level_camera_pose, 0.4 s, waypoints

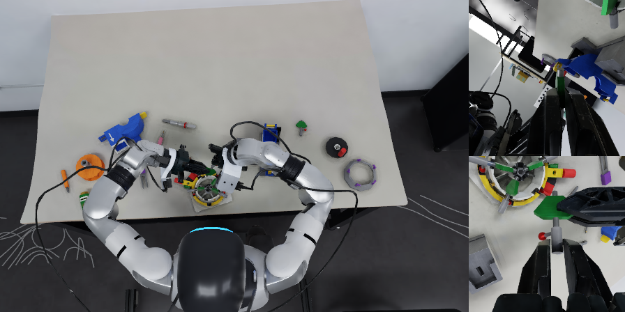R -56 887 300, -49 86 13, -85 -50 14, 10. L -86 909 284, 86 50 -12, -19 52 83, 5. Camera 1051, -1 94 34, 100 1 0
R486722325451586513415450514010 L479727321586550488481552583005

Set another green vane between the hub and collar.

R487721325451586513415450513021 L478727321586550488481552583000
